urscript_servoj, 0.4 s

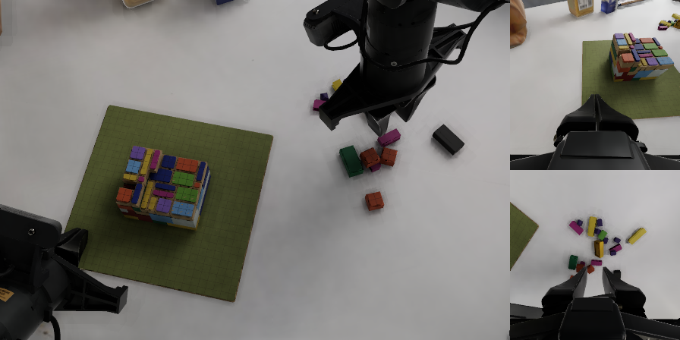R joints 31 111 -66 -1 59 -3, 300 -214 51, -13 -6 -99, 31 -95 1, 26. L joints -32 103 -15 1 -43 1, 270 133 13, 62 -40 -68, -54 -84 0, 0. Camera 8 -3 688, 39 -9 -92, -27 -96 -2
servoj([0.5477, 1.9372, -1.1499, -0.0228, 1.0297, -0.0470]) # right
rq_move(188) # right
servoj([-0.5589, 1.8014, -0.2597, 0.0190, -0.7498, 0.0261]) # left
rq_move(255) # left

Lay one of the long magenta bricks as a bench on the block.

servoj([0.5305, 1.9488, -1.1285, -0.0042, 0.9896, 0.0127]) # right
rq_move(184) # right
servoj([-0.5593, 1.8009, -0.2653, 0.0170, -0.7124, 0.0248]) # left
